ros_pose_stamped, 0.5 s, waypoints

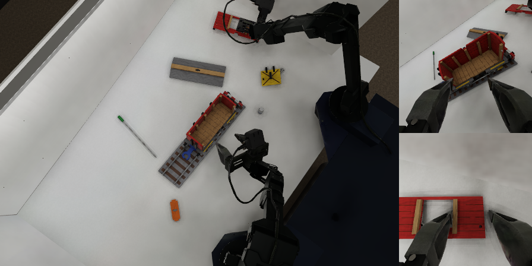R 412 -411 18, 22 -43 -88, -94 -35 -7, 69. L 234 25 155, 81 -19 -56, -42 -85 -32, 69. Camera 177 251 1280, 13 -17 -98, -80 -60 0
right_pose: {position: {x: 0.4118, y: -0.4106, z: 0.0184}, orientation: {x: 0.790, y: -0.561, z: 0.222, w: 0.115}}
right_gripper: {position: 0.0686}
left_pose: {position: {x: 0.2343, y: 0.0247, z: 0.1546}, orientation: {x: -0.841, y: 0.272, z: -0.466, w: 0.040}}
left_gripper: {position: 0.0685}

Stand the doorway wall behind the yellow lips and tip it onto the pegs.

right_pose: {position: {x: 0.4175, y: -0.4118, z: 0.0175}, orientation: {x: 0.788, y: -0.561, z: 0.227, w: 0.113}}
left_pose: {position: {x: 0.2344, y: 0.0245, z: 0.1547}, orientation: {x: -0.841, y: 0.270, z: -0.467, w: 0.040}}
left_gripper: {position: 0.0687}
